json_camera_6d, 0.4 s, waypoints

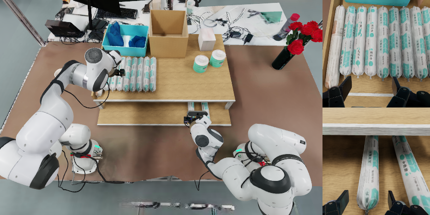R 220 61 1256, 3 -32 95, 100 2 -2, 70. L -272 -190 1070, 0 5 100, 100 0 0, 71. Camera 1223, -1 -45 -89
{"right": {"position": [0.220, 0.061, 1.256], "rotation": [0.013, -0.947, -0.321, 0.999, 0.021, -0.024], "gripper": 0.070}, "left": {"position": [-0.272, -0.190, 1.070], "rotation": [0.001, -0.999, 0.054, 1.000, 0.001, -0.001], "gripper": 0.071}}

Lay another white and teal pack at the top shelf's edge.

{"right": {"position": [0.222, -0.028, 1.346], "rotation": [0.012, -0.946, -0.323, 1.000, 0.020, -0.023], "gripper": 0.070}, "left": {"position": [-0.272, -0.190, 1.070], "rotation": [0.001, -0.999, 0.055, 1.000, 0.001, -0.001], "gripper": 0.070}}
